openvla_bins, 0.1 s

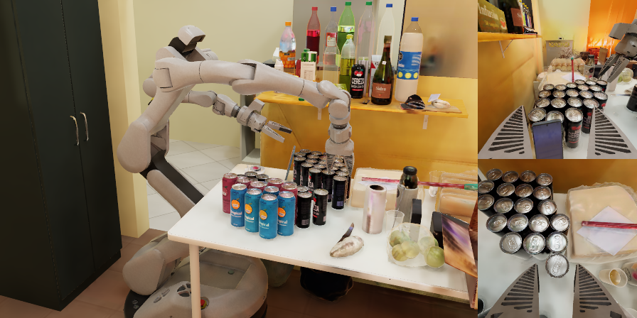R 398 48 1825, 15 72 67, 94 11 -32, 69. L 213 -107 2099, 88 45 -17, -35 34 -87, 119. Base. Camera 837, 0 -94 -34

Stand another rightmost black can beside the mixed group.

130 131 128 128 129 128 148 128 128 128 128 128 128 252 128 128 128
